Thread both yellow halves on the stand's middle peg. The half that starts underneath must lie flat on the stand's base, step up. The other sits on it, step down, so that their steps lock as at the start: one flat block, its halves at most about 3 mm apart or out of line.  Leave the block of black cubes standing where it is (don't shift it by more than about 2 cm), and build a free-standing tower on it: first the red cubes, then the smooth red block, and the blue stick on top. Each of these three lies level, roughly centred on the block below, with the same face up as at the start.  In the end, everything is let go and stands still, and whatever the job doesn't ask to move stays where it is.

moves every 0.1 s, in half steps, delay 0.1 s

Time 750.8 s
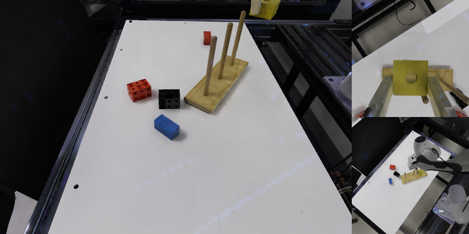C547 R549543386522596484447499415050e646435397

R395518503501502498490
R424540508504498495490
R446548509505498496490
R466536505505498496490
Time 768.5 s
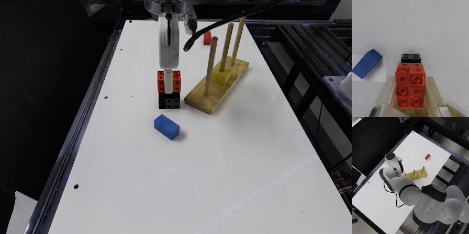C547 R498583360501600500495500600038e595458328

R494502501
R490498500
R490498500
R490498500
R491498498
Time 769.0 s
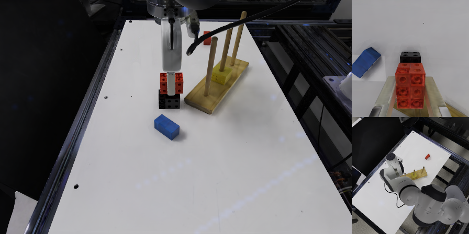C547 R499584361501600500495500600038e595458327

R494498498
R494500498
R497500498
R497500498
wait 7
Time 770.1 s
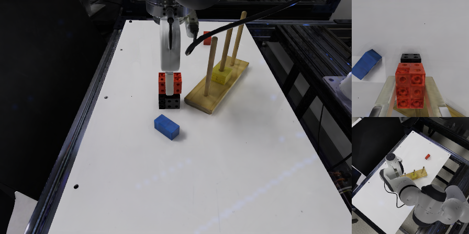C547 R498584360500600500495500600038e595458327

hold
R497508500
R493512500499502502490
R492514501
R494520505
R496524512
R498522513
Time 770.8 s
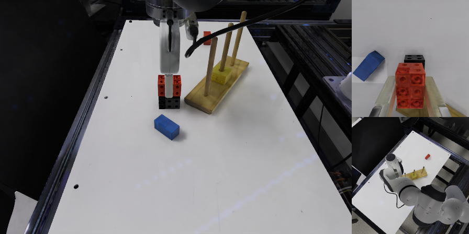C547 R498585359499600498496502600038e595458327

R499520514504498498490
R499518514
R499514512
R496512512
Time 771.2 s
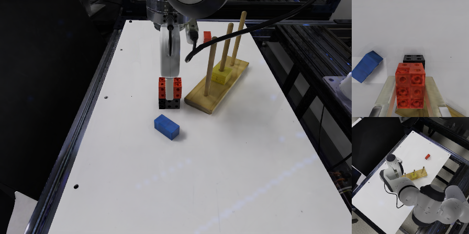C547 R498587359500600499497501600038e594459327

R496510512
R494508511
R494508511
R494508511
R494506511
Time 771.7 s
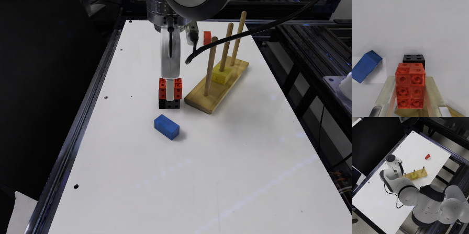C547 R498587359500600499497501600038e594459327

R496504509
R496502505
hold
hold
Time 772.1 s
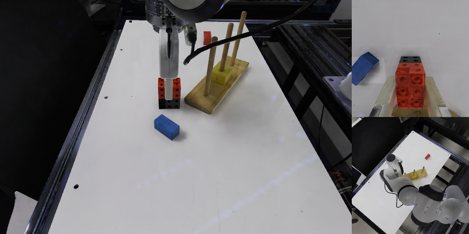C547 R498588360500600500496500600038e593460327

hold
hold
R503500500498500499516
R503500500498500499516
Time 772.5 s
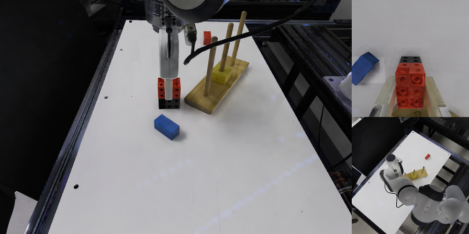C547 R498588360500600500496500600039e593460327

R503500500498500499514
hold
hold
hold
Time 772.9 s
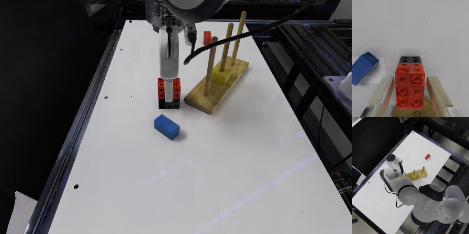C547 R498588361500600500495500600053e593460327

hold
R510480500501496496513
R518462503503494492513
R516436512504494495507
R514416521505492496500
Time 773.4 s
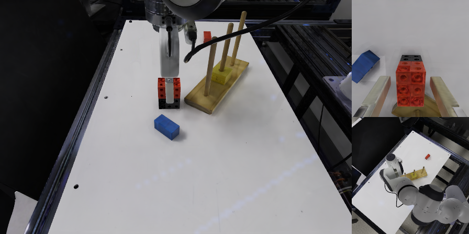C547 R498587361502600499495501600065e593460327

R520406547504484501500
R525404569503474502500
R543416605502456501500
R564432628500442500500e544406611
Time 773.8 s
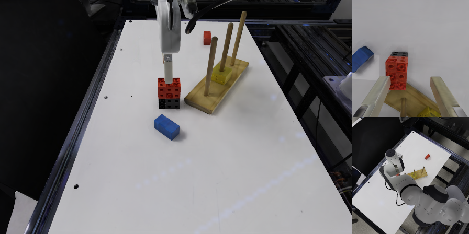C547 R497575369500600504486497599065e596456329

R578454639497432498500e541408628
R584470638494428498500
R585482634490426497500
R583490630491424498500
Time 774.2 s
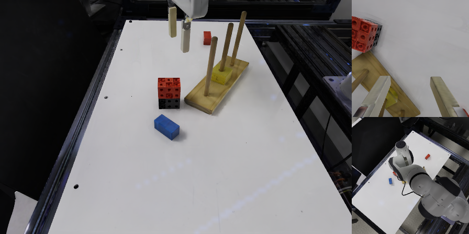C547 R505569392501600505454496589065e598447341

R578500626491424498500
R573510623493424500500
R567520623494424501500e513476602
R565526627496424502500e505484594
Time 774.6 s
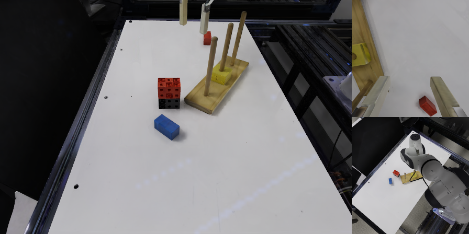C547 R516569415501600501425500566065e599443355

R562534627498424503500
R561536628499424504500
R554546618500430503500
R546556612500436503500
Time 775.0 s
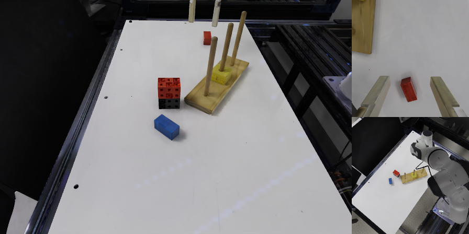C547 R526575437500600499405500532065e595443367

R531564588502454501500
R519570572503468500500
R508566546505482496500
R501562526505488496500
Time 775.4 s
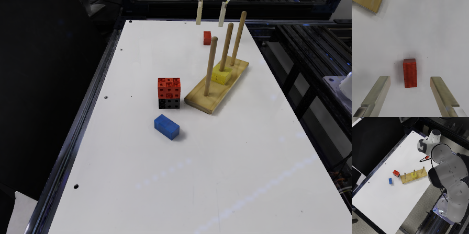C547 R533583451499600498400499509065e591446376

R494542511505492496500e473524512
R490522503504494498500e487512508
R490506503
R492496504
